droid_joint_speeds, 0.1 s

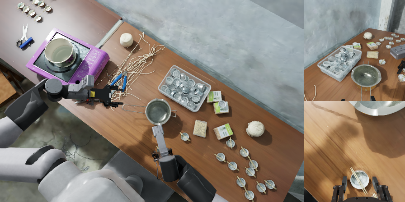R joints 60 30 -99 -115 111 48 -57, 258 17 22, 13 21 -97, 82 -57 -1, 54. L joints 65 47 -43 -118 -42 1 -48, 298 309 177, 64 -63 -44, -71 -71 -1, 55. Camera 202 28 1034, 20 19 -96, 68 -73 0

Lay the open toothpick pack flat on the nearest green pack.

[0.16, 0.30, 0.26, 0.03, 0.08, -0.04, 0.15, 0.23, 0.00, 0.00, 0.00, 0.00, 0.00, 0.00, 0.00, 0.20]
